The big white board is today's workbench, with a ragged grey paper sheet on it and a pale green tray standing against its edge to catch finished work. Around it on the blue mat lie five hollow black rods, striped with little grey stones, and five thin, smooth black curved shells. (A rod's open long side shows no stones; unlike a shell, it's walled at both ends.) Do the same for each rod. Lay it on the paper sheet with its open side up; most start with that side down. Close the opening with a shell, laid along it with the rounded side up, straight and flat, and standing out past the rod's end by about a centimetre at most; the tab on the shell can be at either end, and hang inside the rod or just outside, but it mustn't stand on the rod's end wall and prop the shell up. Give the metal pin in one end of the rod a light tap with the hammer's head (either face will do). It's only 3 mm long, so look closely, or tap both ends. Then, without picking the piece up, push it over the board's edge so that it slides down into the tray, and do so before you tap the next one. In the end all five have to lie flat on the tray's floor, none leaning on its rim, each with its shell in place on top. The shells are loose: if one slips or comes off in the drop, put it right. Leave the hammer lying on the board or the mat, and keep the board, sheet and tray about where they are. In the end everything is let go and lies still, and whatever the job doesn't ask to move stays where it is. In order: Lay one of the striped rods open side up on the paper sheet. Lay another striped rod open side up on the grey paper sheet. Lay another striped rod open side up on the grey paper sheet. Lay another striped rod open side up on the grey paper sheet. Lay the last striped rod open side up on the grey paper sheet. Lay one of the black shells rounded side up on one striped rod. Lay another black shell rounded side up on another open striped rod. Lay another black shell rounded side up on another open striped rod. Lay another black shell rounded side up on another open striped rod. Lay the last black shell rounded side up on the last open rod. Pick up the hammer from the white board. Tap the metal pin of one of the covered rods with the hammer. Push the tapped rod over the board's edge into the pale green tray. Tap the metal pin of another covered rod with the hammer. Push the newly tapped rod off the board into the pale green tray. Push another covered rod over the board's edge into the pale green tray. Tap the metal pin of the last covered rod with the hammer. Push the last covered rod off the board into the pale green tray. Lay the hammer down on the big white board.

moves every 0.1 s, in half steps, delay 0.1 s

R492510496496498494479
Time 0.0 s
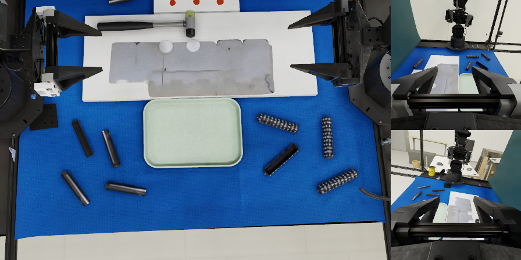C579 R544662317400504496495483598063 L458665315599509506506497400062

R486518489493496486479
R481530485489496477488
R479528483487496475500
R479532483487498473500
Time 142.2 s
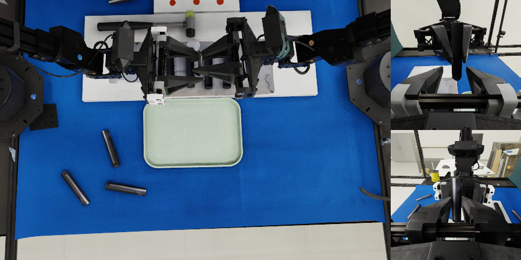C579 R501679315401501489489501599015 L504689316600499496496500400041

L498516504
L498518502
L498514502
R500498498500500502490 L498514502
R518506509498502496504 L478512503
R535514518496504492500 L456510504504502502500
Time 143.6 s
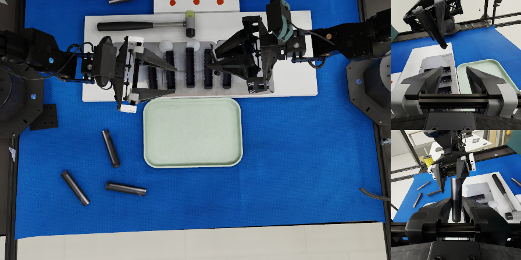C579 R509687320402521495499521598015 L490698312598519493490512401041

R493544526475518469500 L508544464522512535500
R493542524475518469490 L502542464522512535500
R495538526477520471490 L496540464522514535500
R495532524479520473504 L490536463520516533500
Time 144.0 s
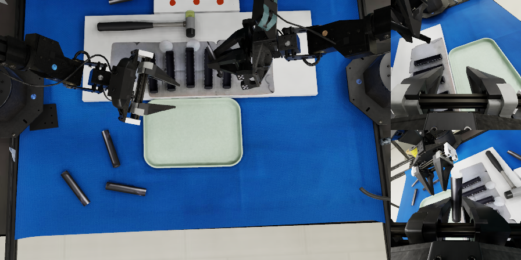C579 R509695323409541500517537591015 L490707305589544490478524405041

R495530522477520473500 L488532463520516533500
R495530516477520471490 L484526465522518533500
R497530512479520471490 L478524461522520535500
R499530512479520471504 L474520463520520535500
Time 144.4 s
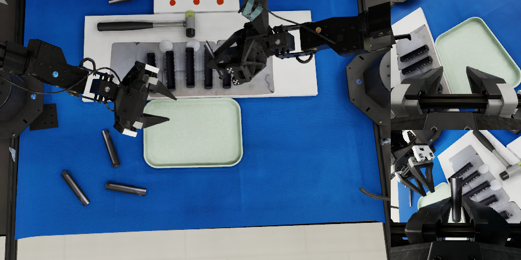C579 R509701326418556503535546582015 L487713300577563489464529412041

R502528510477522471500 L470518464520520533500
R502526506477522471490 L466514466518522533500
R504524504477522471490 L464510464512522535500
R506522502479524471504 L458508464508518534500
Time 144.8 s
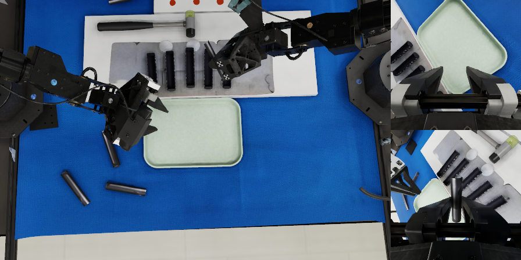C579 R511705327430571505554548569015 L480716294561579490445533423041

R508518502481524473500 L456508464512520533500
R510516502483524473490 L454506466515522531500
R510514498483522471490 L451506470515524531500
R514512497483522471504 L447508471514526533500
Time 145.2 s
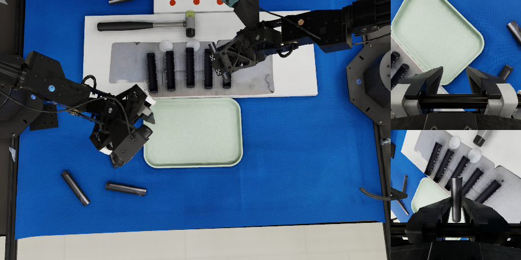C579 R513709327444582506572546552015 L472717289543590490431526433041

R516512495483524471500 L445514471514526535500
R516510493483526471500 L447512473514524535500
R518508493483526469490 L447512475512524533500
R520506491485526469490 L451510480511522529500
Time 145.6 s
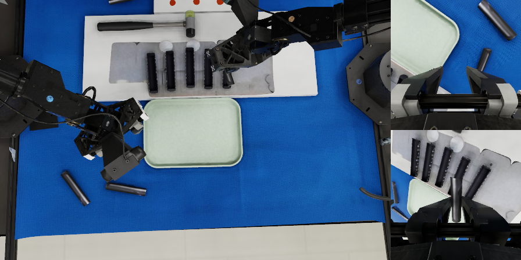C579 R517711326458591504585538536015 L463718285525597493419517445041

R524504491485526469504 L453510482511522527500
R524504491487526469500 L459512484509520524500
R527502489487526469490 L461514484507518524500
R527502487489526469490 L462522490507514522500
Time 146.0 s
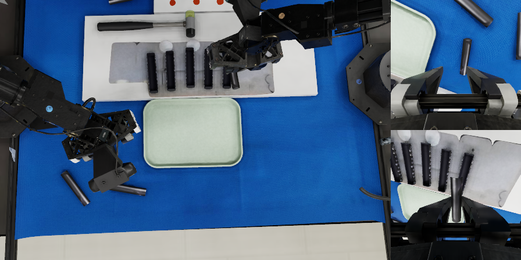C579 R522712325478598501597521515015 L454719282508600498409506458041

R527502487491524470504 L462526494507512520500
R516502493493514480500 L472522497505508514500
R512502493495512482490 L480522497504506510500
R512504493495514482490 L482528497502506508500
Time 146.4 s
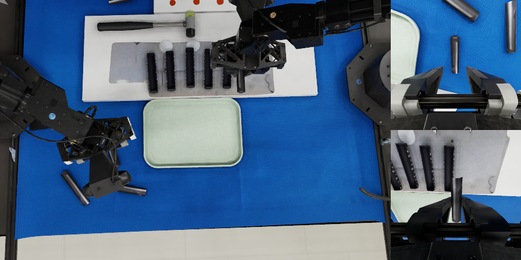C579 R527712323493600498600507501015 L450722281500600500407500464041

R514512497497512484504 L484528499502506506500
R508514496498506490500 L486526501502502506500
R508516500498502494490 L486524499502502506500
R506512500 L488518499502502506500
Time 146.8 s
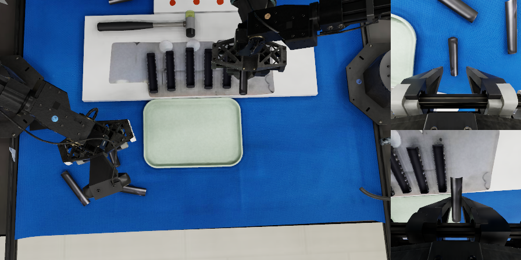C579 R529714322500600496600499495016 L449724281499600500406499465041

R506510500500500496504 L486516501502502506500
R506506502 L486514501502502506500
R504504504502500496490 L490508502502500504500
R502500506502498498490 L494502502502500502500
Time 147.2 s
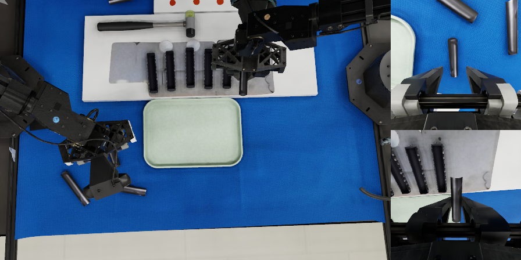C579 R529714322500600496600499494015 L449725281499600500406499465041

R500498506502498500504 L498500502500500500500
R498498504 L498498500
R500498504502498500490
R500498504 L496504502
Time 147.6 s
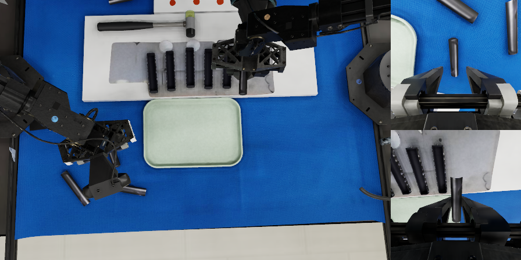C579 R529714322500600496600500494016 L450724281500600500406500466041

R500498504500498498504 L496504502
L496504502
R500498504500498500490 L496504502
L496506502
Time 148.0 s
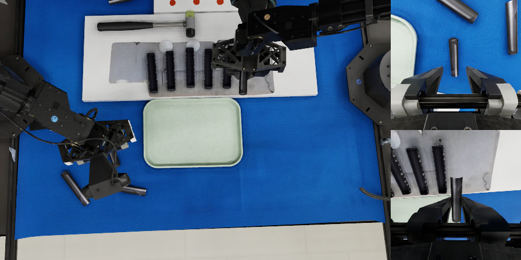C579 R529714322500600496600499494015 L450724281500600500406500466041

R500498502500500498504 L496504502
L496506502
R500498504500498500490 L496504500
R498498504 L496504502
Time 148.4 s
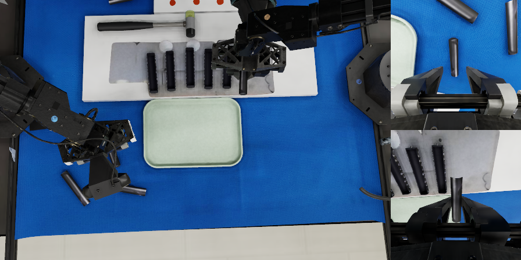C579 R529714322500600496600499494015 L450724281500600500406500466041

R500498504502498498504 L496504502
R500498504 L496504502
R500498502500500498490 L496506502
L496504502
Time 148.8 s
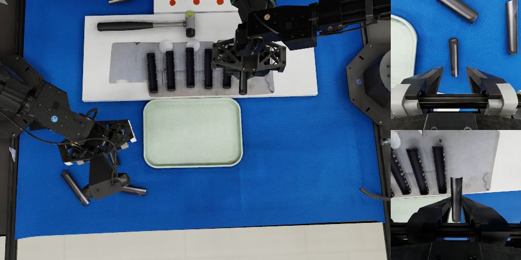C579 R529714322500600497600499494015 L450724281500600500406500466041

R500498502500498500504 L496504502
R498498504 L496504502
R500498502500498500490 L496504502
L496504502
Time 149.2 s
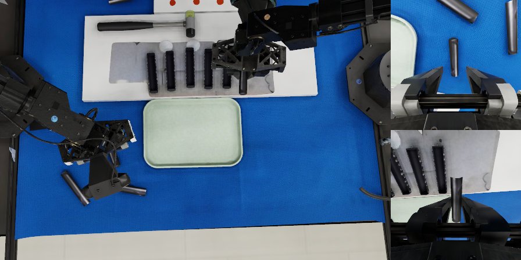C579 R529714322500600497600500494016 L450724281500600500406500466041

R500498502500500498504 L496504502
L496506502
R502500504500498498490 L498504502
L498504502
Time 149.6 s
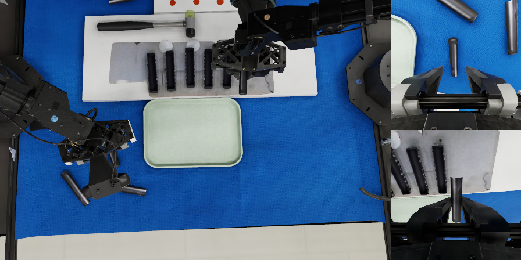C579 R529714322500600497600500494016 L450724281500600500406500466041

R500498502500498500504 L496504500
L496504500
R500498504500500498490 L498504502
R491500514 L496520506502496502500
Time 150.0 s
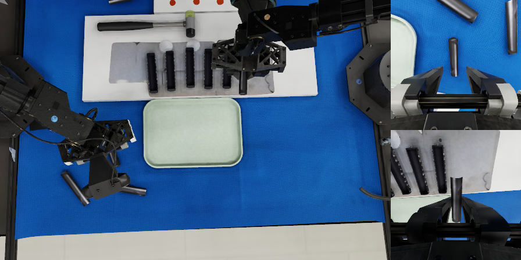C579 R529714322500600496600500494016 L450724281500600500406500466041

R481502523498498500504 L494534510502494504500
R470506535 L492540510502494504500
R468506544498500500490 L494538510502494504500
R468508544 L496536508
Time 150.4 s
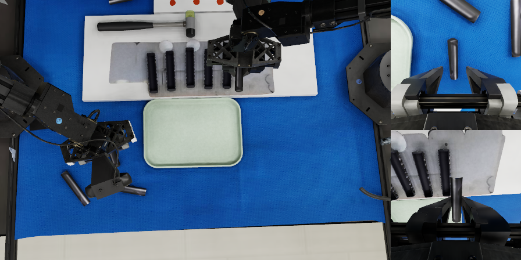C579 R526715325500600496600500495015 L449728281499600501407499464041

R468510542500500502504 L496534506
R472514537 L496530506
R480520531502498500490 L494526506
R491526520 L494522506
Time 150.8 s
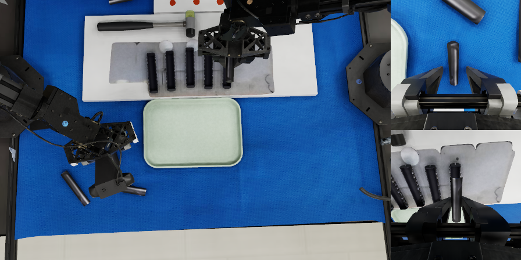C579 R521717330499600495600500495016 L449732282498600501407499464041

R501530512500498498504 L494518506
R506522510 L494514506
R510522508500500496490 L496512506
R508522508 L496510506
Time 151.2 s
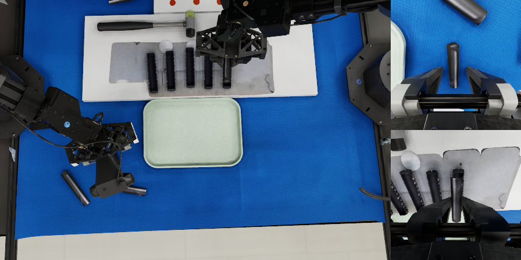C579 R520721332499600496600501496015 L449734282499600501407499464041

R508518506500500496504 L494510506
R506514506 L496506502500498500500
R506514506500500498490 L500502500500498498500
R506514508 L502500496498500498500
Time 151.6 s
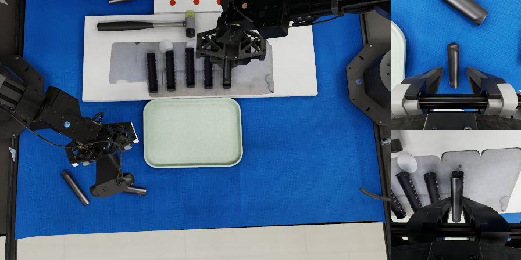C579 R520724332499600496600501496015 L450734282499600501407499464041

R506510508500500496504
R506506506
R506504508500500498490
R502502506
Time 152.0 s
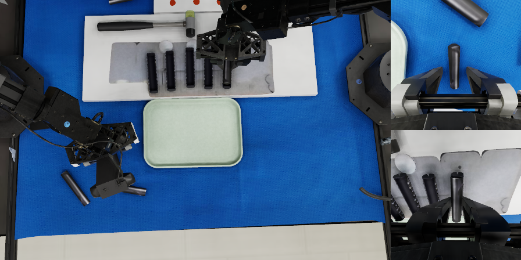C579 R521725332500600496600500496015 L450734281500600500407500463041

R498496506502500500504
R500498504
R500498506502498500490
R498498506
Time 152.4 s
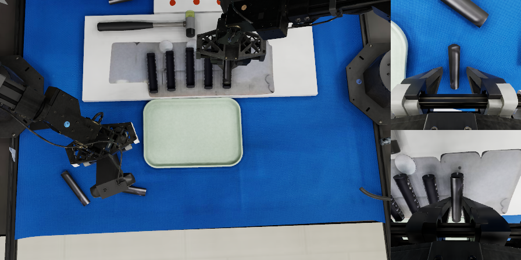C579 R521725332500600496600500496015 L450734281500600500407500463041

R500498504500498500504
R500498504
R500498506500500498490
R500498506
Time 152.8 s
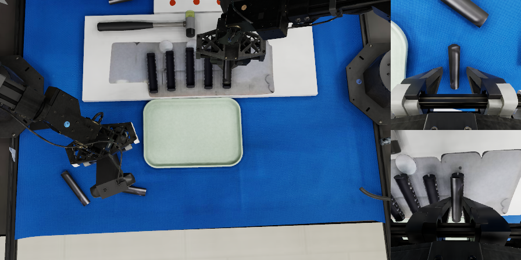C579 R520725332499600496600501496015 L450734281500600500407500463041

R500498506500500500504
R500498504
R500498506500500500490
R500498504
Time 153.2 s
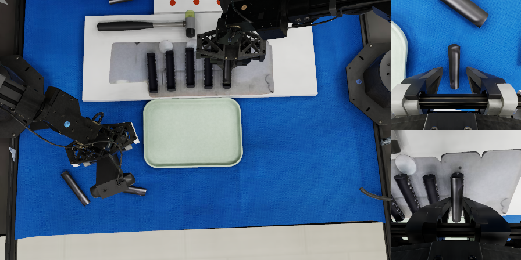C579 R520725332499600496600500496015 L450734281500600500407500463041

R500498504500500500504
R502500504
R500498506500500500490
R500498506
